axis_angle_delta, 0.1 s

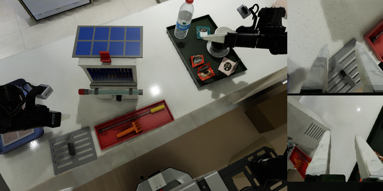R 487 -363 177, 68 65 -33, 39 -70 -60, 33. L 455 236 100, 15 -48 -86, -60 -74 31, 35. Camera 174 48 717, 34 -16 -93, -42 -91 0

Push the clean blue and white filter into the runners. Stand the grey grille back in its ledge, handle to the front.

right position: 0.4 2.9 0.3; rotation: 0.84 0.47 0.28 7.1; gripper: 3.2
left position: -1.1 0.4 -0.3; rotation: 0.60 0.61 0.52 6.6; gripper: 3.6
